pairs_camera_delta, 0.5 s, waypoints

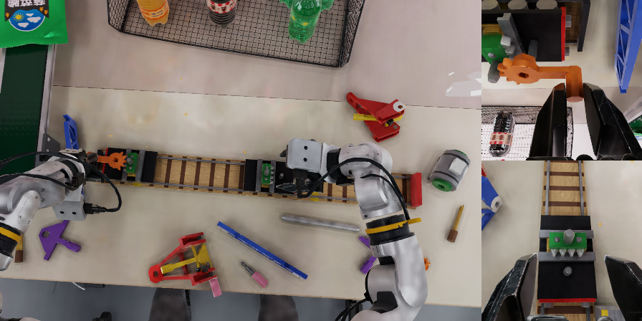R 79 19 787, -70 12 70, 9 -96 26, 54. L -279 -5 788, 5 -25 97, -100 -9 3, 13. Camera 850, 0 -26 -97

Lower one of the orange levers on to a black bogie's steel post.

R: position x=+0 y=+0 z=+0 rotation rx=+0.0 ry=+0.1 rz=+0.0 grip=+1 | L: position x=-3 y=-1 z=+1 rotation rx=+0.2 ry=-0.4 rz=-0.6 grip=-13
